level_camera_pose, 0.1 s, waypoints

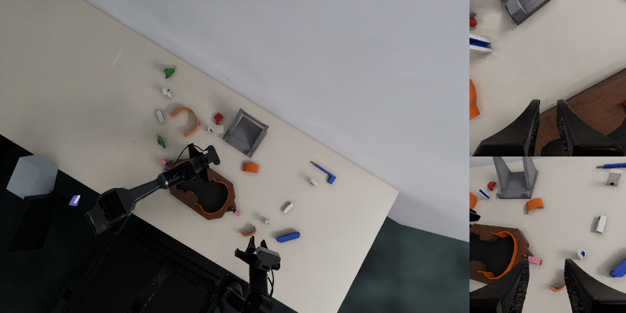R 75 1073 -214, 5 75 66, 89 27 -36, 37. L -136 1241 91, 17 96 24, 40 16 -90, 20. Camera 1314, -1 100 8, 100 1 0
R519768196505575566589527464037 L466810273517596524540516410020

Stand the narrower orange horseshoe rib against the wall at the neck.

R519768196504575566589527464037 L461808283517596524540515410020
